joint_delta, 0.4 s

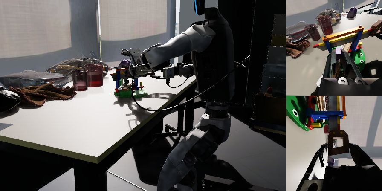R joints -16 -53 62 -37 -46 55 -19, 298 -103 99, 96 26 0, 0 -1 100, 52. L joints -46 70 -59 -26 -63 8 17, 335 70 101, 76 -55 -35, -63 -76 -16, 11. Camera -254 1065 312, 44 -86 -26, -89 -46 0

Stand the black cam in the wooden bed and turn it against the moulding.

R500500500500500500500460 L503494495504504500500489
